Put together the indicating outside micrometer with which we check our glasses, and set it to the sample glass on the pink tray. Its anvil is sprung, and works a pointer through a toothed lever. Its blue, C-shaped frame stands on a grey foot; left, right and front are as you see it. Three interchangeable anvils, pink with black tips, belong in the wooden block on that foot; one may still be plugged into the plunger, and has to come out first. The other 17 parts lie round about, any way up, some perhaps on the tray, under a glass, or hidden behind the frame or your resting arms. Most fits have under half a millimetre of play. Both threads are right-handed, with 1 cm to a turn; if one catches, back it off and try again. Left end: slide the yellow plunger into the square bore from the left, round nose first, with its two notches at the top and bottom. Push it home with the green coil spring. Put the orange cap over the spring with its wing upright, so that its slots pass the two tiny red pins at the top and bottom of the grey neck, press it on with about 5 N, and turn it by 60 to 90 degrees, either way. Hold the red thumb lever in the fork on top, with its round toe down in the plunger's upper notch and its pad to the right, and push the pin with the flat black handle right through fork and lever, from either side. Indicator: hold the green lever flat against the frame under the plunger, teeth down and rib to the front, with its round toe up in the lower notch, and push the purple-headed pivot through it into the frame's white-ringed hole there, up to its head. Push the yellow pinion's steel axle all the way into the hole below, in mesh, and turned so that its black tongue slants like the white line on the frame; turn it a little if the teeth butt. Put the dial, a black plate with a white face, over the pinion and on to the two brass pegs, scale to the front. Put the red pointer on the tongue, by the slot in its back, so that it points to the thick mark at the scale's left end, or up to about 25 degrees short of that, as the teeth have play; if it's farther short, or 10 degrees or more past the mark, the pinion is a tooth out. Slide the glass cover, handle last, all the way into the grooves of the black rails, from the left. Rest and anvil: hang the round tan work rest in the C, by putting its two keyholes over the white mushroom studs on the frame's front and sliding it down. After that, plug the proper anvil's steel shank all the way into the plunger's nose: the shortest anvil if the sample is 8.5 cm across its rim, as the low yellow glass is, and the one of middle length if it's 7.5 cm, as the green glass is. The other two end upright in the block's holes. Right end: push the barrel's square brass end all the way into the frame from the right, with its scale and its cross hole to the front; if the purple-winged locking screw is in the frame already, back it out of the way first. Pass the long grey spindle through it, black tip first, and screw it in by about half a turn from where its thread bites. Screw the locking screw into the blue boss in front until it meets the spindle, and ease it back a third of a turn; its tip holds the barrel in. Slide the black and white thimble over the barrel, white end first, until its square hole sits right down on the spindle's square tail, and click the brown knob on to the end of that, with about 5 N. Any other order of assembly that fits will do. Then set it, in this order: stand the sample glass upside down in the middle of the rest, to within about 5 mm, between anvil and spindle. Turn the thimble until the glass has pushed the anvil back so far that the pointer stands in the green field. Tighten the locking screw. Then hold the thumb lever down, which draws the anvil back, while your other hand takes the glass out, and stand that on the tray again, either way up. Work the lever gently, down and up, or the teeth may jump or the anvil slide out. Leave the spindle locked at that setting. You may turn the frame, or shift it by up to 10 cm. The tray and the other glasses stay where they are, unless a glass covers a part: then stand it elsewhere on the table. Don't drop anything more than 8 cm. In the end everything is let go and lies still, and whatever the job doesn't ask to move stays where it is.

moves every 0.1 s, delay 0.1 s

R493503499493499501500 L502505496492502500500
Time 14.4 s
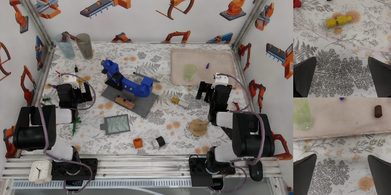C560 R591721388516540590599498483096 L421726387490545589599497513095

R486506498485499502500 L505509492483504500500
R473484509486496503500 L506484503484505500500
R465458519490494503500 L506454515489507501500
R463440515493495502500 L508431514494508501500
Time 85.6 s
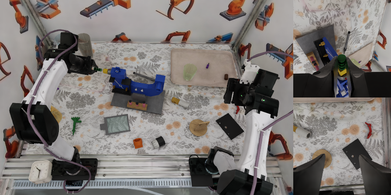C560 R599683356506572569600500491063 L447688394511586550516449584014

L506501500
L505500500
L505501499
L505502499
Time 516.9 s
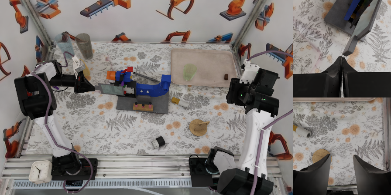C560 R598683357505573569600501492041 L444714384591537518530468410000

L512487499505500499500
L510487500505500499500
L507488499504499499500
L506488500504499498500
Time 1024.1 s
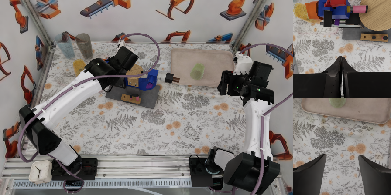C560 R594685369492567574600503509061 L474675375489570570593531483000

R514502456491518498500 L531499538509498502500
R512501463492516498500 L528499533509499502500
R509505477492511499500 L524501529508499502500
R509508489493508499500 L520499527508499502500
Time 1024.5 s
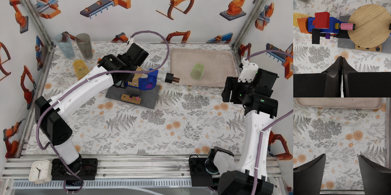C560 R596681358501569573600502497061 L481678382488569572593533484000

R509508495494506499500 L519498528508499502500
R509507498496506499500 L517500525507499503500
R509505499497505499500 L515500522507500503500
R509505499497505499500 L513498520507499503500
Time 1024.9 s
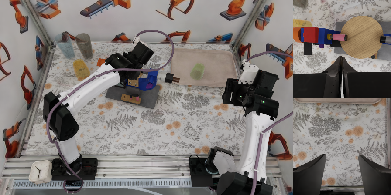C560 R596682356502571571600502495061 L486680387489568573593533484000

R508504500497505498500 L512497518507499502500
R506504500497504499500 L512497518507499502500
R504503501498502499500 L511498517506499503500
R502502501 L511498517506499503500
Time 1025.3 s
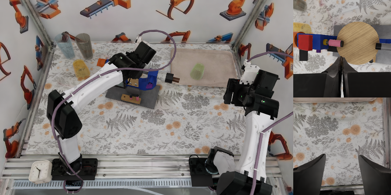C560 R598683356505572569600501491061 L488682389489567574593533484000

L510497516506499503500
L508496513506499503500
L506495512506499502500
L506494511506499502500
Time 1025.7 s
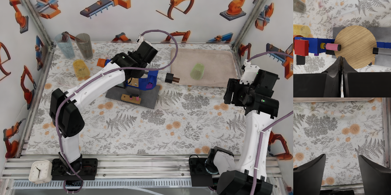C560 R598683356506572569600501491061 L489682391489566574593534484000

L505495511505499502500
L505495510505499503500
L504496508504499502500
L503498505503499502500
